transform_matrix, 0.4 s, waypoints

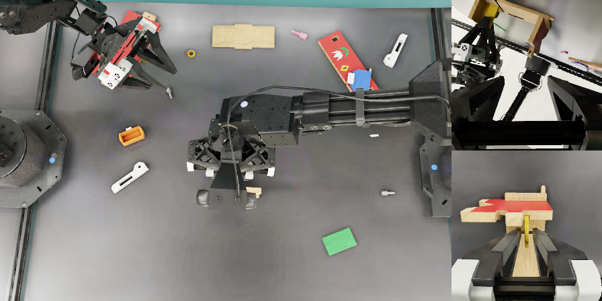R -33 21 58, -25 1 -97, 3 100 0, 12. L 138 151 127, -44 -76 -48, 88 -24 -42, 49. Camera -173 14 812, 25 2 -97, 3 -100 -1
right matrix: -0.966 0.033 -0.255 -0.033 0.032 0.999 0.006 0.021 0.255 -0.003 -0.967 0.058; gripper: 0.012
left matrix: -0.205 0.876 -0.437 0.138 0.603 -0.239 -0.761 0.151 -0.771 -0.420 -0.479 0.127; gripper: 0.049

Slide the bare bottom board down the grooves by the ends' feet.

right matrix: -0.968 0.074 -0.241 -0.016 0.070 0.997 0.024 0.023 0.242 0.007 -0.970 0.091; gripper: 0.059
left matrix: -0.207 0.875 -0.438 0.138 0.603 -0.239 -0.761 0.151 -0.770 -0.421 -0.478 0.127
